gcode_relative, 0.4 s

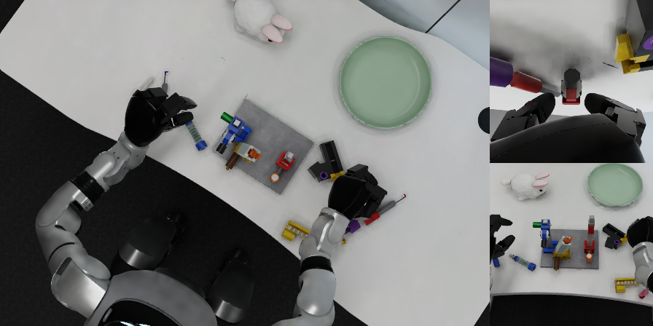R 409 -244 32, 40 -66 -63, 85 52 -1, 34, tips -11 53 135, -12 95 132, -47 33 64. L 359 165 149, 72 -55 -41, 48 -3 88, 29, tips 6 62 125, 8 99 131, 44 39 55. Camera 242 -26 1392, 6 4 -100, 50 -87 0

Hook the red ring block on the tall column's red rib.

T1 G91 G1 X4.4 Y-6.8 Z-6.4 A-0.1 B-0.3 C0.0 S40.9
T2 G91 G1 X0.0 Y0.0 Z0.0 A0.0 B0.0 C0.0 S33.7
